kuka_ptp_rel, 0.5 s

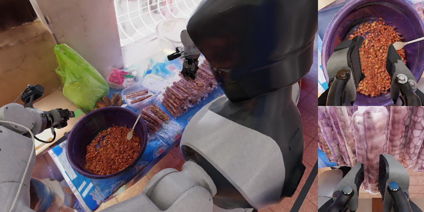R joints 68 -51 -65 -109 58 37 57, 374 -266 150, 0 0 -100, -10 -100 0, 18. L joints -72 -28 68 -93 -48 -16 -51, 481 302 257, 38 -54 -75, -39 -83 40, 26. Camera -38 334 814, 45 -43 -78, -69 -72 0

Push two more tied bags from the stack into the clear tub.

R: PTP_REL {A1 -4.53, A2 -5.02, A3 3.15, A4 4.72, A5 -0.44, A6 -4.50, A7 1.01}
R: GRIP(10.9)
L: GRIP(27.2)
